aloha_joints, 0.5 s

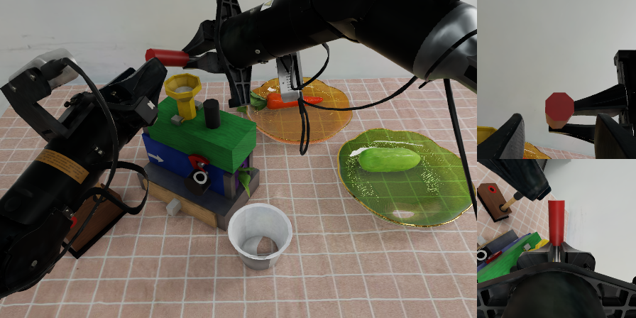R joints 32 112 -110 38 41 75, 427 84 300, 44 76 -49, 63 13 77, 9. L joints -23 74 -34 0 -47 -32, 362 133 317, 89 -41 18, -44 -75 48, 42. Camera 13 19 529, 70 1 -71, -1 -100 -3
[-0.401, 1.287, -0.592, 0.007, -0.827, -0.558, 0.41, 0.566, 1.946, -1.929, 0.655, 0.724, 1.315, 0.09]

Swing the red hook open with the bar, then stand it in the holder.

[-0.401, 1.287, -0.592, 0.007, -0.827, -0.558, 0.41, 0.567, 1.938, -1.922, 0.660, 0.717, 1.308, 0.00]
